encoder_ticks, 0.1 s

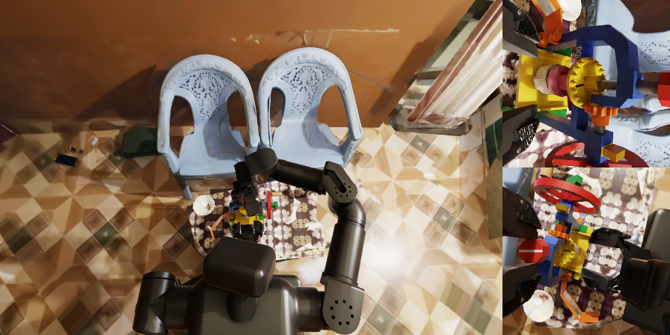R joints -96 -19 100 -88 8 -39 75, 397 16 324, -1 1 -100, -32 95 1, 32. L joints 1 21 -60 -113 40 12 72, 339 12 157, 80 8 -60, 12 -99 2, 64. Camera 35 -27 1405, 43 2 -90, 2 -100 -1
961,1829,3188,1047,2142,1607,2904,32,2056,2288,1363,767,2499,2189,2868,64

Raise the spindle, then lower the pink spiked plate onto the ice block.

968,1832,3192,1052,2154,1610,2896,0,2056,2288,1363,767,2499,2189,2868,63
